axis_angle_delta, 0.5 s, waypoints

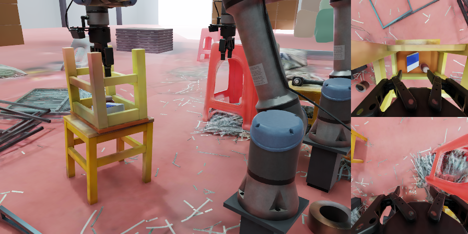R 559 -373 446, 0 1 -100, 20 -98 -1, 87. L 655 298 451, -4 1 -100, 98 -18 -4, 75. Camera -249 900 664, 63 -70 -34, -74 -67 1

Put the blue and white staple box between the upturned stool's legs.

right position: 0.0 0.0 0.0; rotation: 0.54 0.62 -0.57 0.1; gripper: 8.8
left position: 0.4 -0.1 12.2; rotation: 0.31 -0.95 -0.02 0.3; gripper: 7.4
